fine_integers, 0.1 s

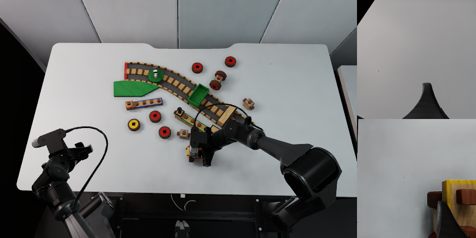R 213 -21 75, -7 51 -86, 99 -5 -12, 31. L 178 388 200, 51 24 -82, 43 -91 0, 53. Camera -5 37 954, 37 1 -93, 2 -100 0
21270,-2069,7531,-19626,-17983,-4168,3117,17827,38826,20039,-28089,-6251,-8758,5334

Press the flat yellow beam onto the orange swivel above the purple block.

21061,-2082,7526,-19514,-17963,-3982,1594,17829,38813,20014,-28081,-6251,-8772,5408
